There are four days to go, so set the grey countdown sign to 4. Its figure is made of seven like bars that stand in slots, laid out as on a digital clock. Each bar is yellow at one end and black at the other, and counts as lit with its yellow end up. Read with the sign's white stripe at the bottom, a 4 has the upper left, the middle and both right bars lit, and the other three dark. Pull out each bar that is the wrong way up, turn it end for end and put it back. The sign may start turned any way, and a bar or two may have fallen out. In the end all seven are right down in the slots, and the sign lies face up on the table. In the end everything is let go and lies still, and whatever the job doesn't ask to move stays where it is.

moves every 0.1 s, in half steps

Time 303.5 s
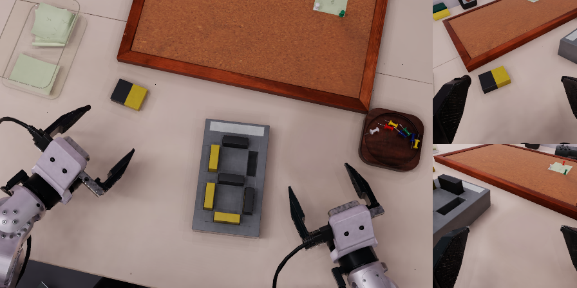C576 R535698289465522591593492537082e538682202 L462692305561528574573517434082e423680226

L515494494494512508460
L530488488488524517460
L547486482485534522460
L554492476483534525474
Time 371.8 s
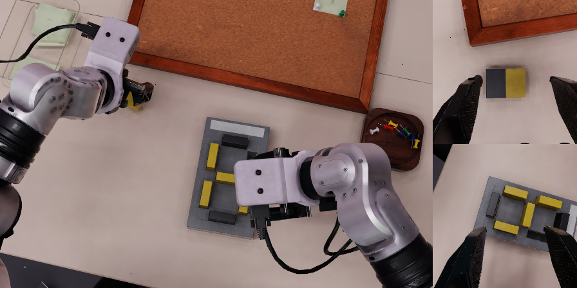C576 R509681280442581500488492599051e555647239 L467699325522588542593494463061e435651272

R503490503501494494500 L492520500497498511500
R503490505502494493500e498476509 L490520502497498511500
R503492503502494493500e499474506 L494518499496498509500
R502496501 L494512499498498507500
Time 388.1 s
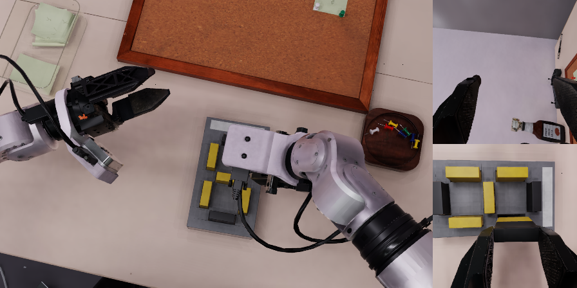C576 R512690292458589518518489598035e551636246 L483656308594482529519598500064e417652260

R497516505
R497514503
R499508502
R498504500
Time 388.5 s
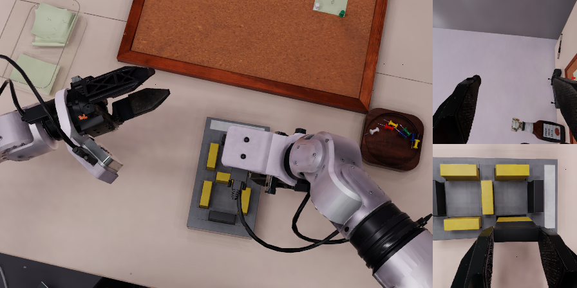C576 R512692293458589518518489598035e550637246 L483656308594482529519598500064e417652260

R496500501
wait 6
R500504500
R498508500
R498508500
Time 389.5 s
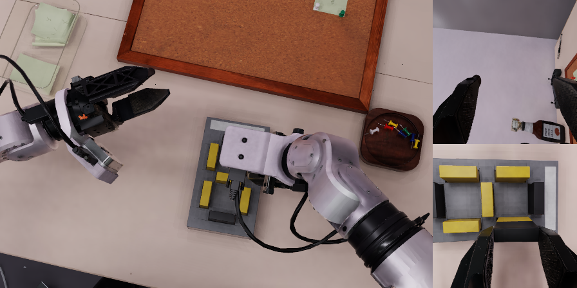C576 R511693293458589518518488598035e550638246 L483656308594482529519598500064e417652260

R500510500
R505508495
R508506490
R506502490
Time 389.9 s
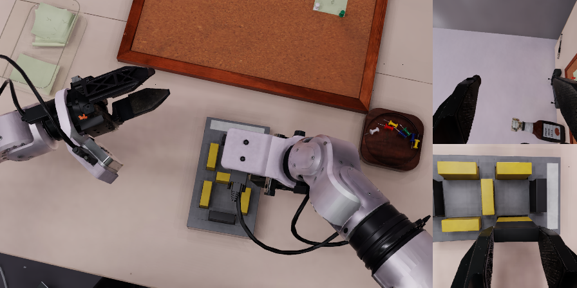C576 R512694292458589519518488598035e551638246 L483656308594482529519598500064e417652260

R504502491
R503504495
R503504495
R503508497
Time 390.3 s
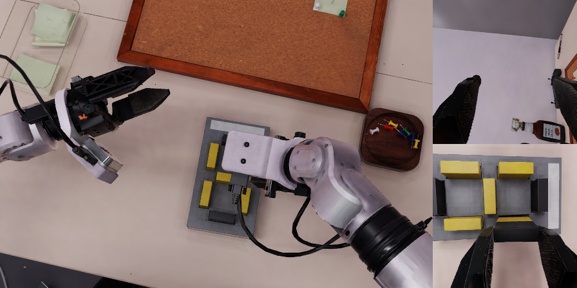C576 R512694292458589519518487598035e551638245 L483656308594482529519598500064e417652260

R501510498
R502514500
R500518502
R500516502
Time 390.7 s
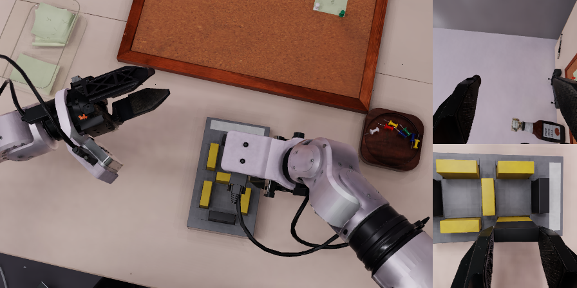C576 R512696292458589519518488598035e551639246 L483656308594482529519598500064e417652260

R502512500
R501506498
R501504498
R501504498
R501504498
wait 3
R499508502488500495490
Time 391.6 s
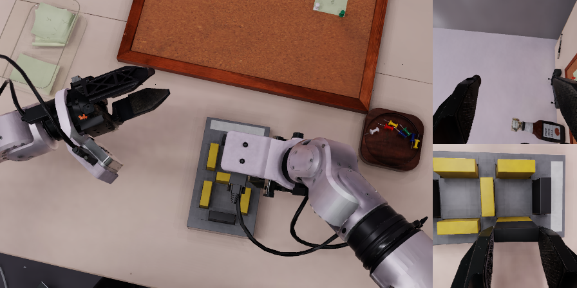C576 R511697293458589518518488598035e550640247 L483656308594482529519598500064e417652260

R495514505481500490490
R499512506483502490490
R497512505486500493490
R497510505488500493490
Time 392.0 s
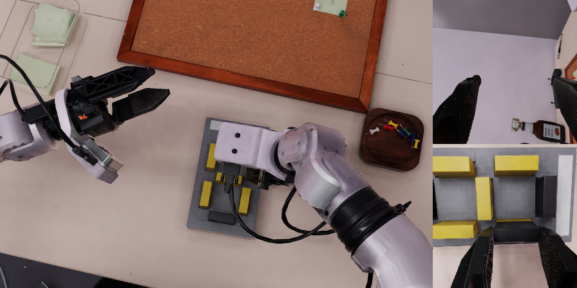C576 R511699293463592509517497598035e546640250 L483656308594482529519598500064e417652260

R497510505488500493490
R499508504493500496490
R499510504
R499508504
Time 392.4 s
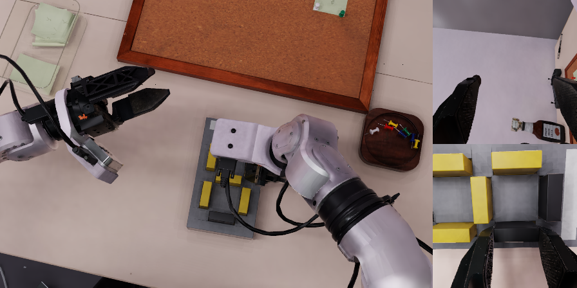C576 R511702293466594505518501598035e543641252 L483656308594482529519598500064e417652260

R499504504502500500514
R499502504502500500510
R499500502502500500506
R499498504
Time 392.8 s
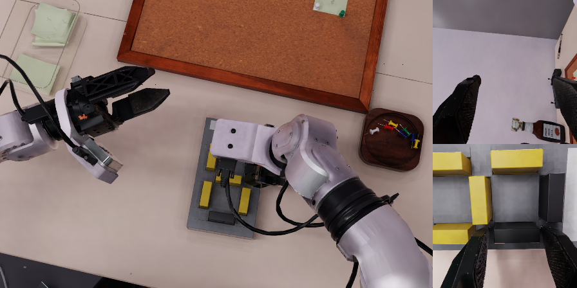C576 R511702294466594505518501598045e542642253 L483656308594482529519598500064e417652260

hold
hold
hold
R498484500
R498472500
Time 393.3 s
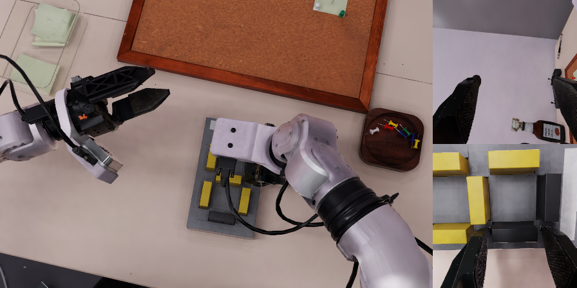C576 R511702294466594506518501598045e542642253 L483656308594482529519598500064e417652260

R498460499
R496458499
R515448484505510513500
R536442471512522524500
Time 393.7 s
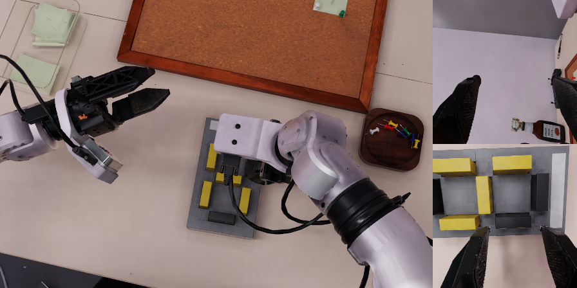C576 R514694293464593509522499598045e546637249 L483656308594482529519598500064e417652260

R550444459517528529500
R538454452518522531500
R520468462514514523500
R519468467516512523500
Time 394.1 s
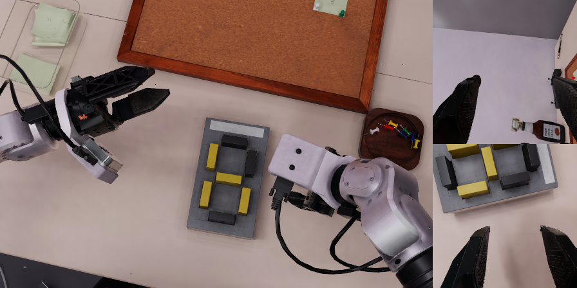C576 R524687286455586524538494592045e559634234 L483656308594482529519598500064e417652260

R521470470515514521500
R534468469513516521500
R510476481510508516500
R507478486510506514500
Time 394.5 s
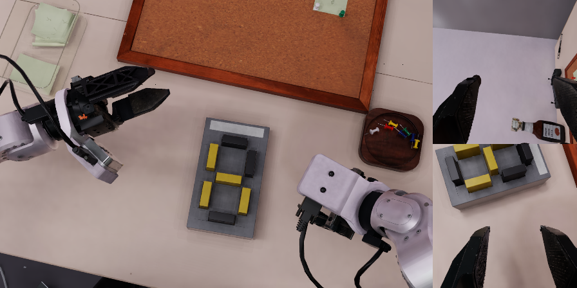C576 R529684281450580534546492588045e562632224 L483656308594482529519598500064e417652260

R507482488507506513500
R513480486507508513500
R508482490507506511500
R508484490506506509500
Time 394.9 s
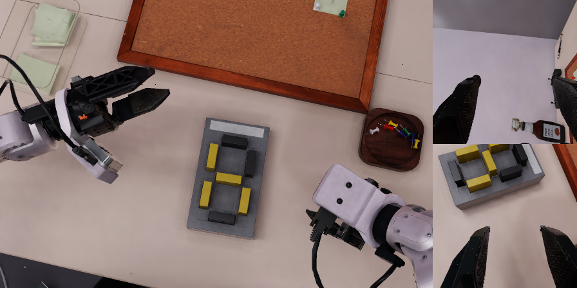C576 R531681279448576538550491586045e563631219 L483656308594482529519598500064e417652260

R508488490504506509500
R508488490504506509500
R508488490504506509500
R506490492504504507500
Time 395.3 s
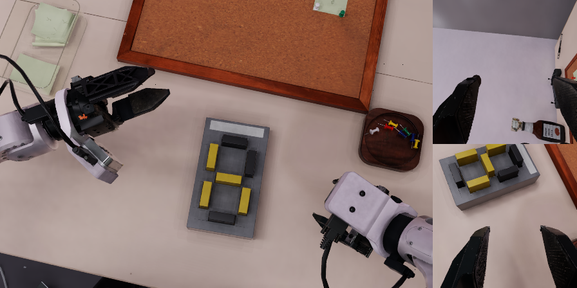C576 R533679278446573543554490584045e563630215 L483656308594482529519598500064e417652260

R501494496501502506500
hold
hold
hold
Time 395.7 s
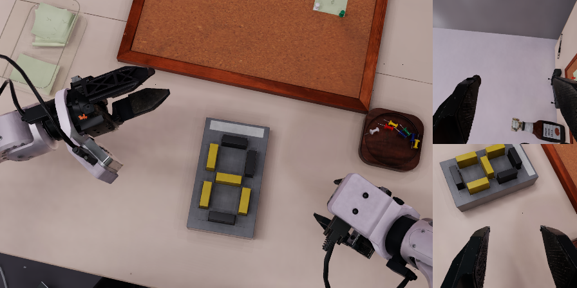C576 R533679278446572544554490583045e563630214 L483656308594482529519598500064e417652260

hold
hold
hold
hold
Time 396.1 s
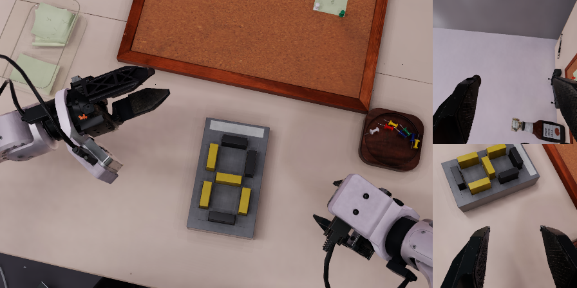C576 R533679277445571543555492583045e563630214 L483656308594482529519598500064e417652260

hold
hold
hold
hold
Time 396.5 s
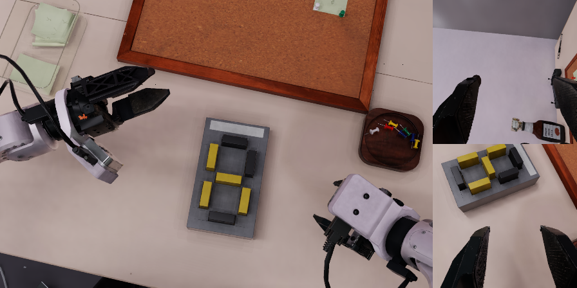C576 R533679277445571543555491583045e563630214 L483656308594482529519598500064e417652260

hold
hold
hold
hold
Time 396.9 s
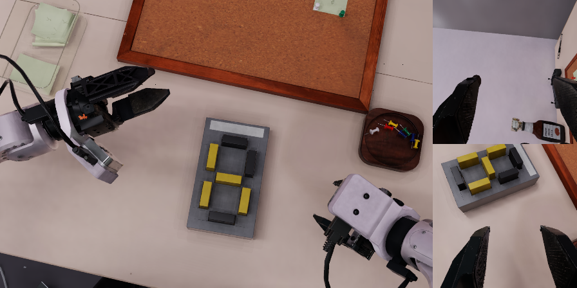C576 R533679277445571544555491583045e563630214 L483656308594482529519598500064e417652260

hold
hold
hold
hold
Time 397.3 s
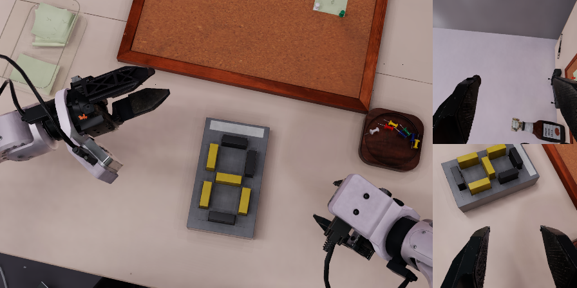C576 R533679277445571544555491583045e563630214 L483656308594482529519598500064e417652260

done
